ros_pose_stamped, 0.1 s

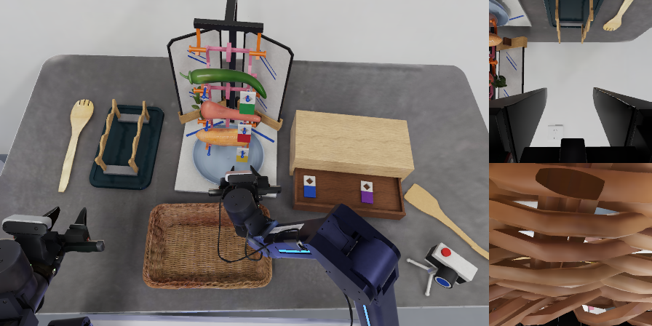R 408 -14 72, 94 7 -33, -8 100 0, 41. L 216 303 248, 90 0 -44, -1 100 -1, 43. Camera -3 5 860, 48 -3 -88, 2 -100 4
right_pose: {position: {x: 0.4081, y: -0.0141, z: 0.0717}, orientation: {x: -0.033, y: 0.814, z: 0.021, w: 0.579}}
right_gripper: {position: 0.0415}
left_pose: {position: {x: 0.2160, y: 0.3029, z: 0.2479}, orientation: {x: -0.005, y: 0.849, z: -0.002, w: 0.528}}
left_gripper: {position: 0.0434}

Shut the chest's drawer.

right_pose: {position: {x: 0.3851, y: -0.0151, z: 0.0817}, orientation: {x: -0.029, y: 0.813, z: 0.023, w: 0.581}}
right_gripper: {position: 0.0422}
left_pose: {position: {x: 0.2273, y: 0.2836, z: 0.2241}, orientation: {x: -0.013, y: 0.903, z: -0.037, w: 0.427}}
left_gripper: {position: 0.0497}
